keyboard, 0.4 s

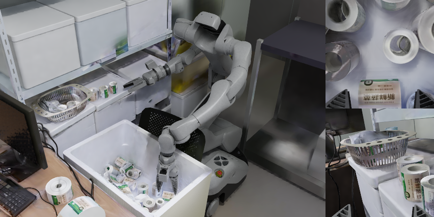R -200 1042 1732, -86 22 -47, -44 16 88, 67. L 22 1311 1197, 1 100 -2, -97 1 24, 73. Camera 1381, 0 56 83, 100 0 0

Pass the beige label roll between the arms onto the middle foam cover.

R> d35 r21 s92 k11 q13 j2 L> d1 f24 z2
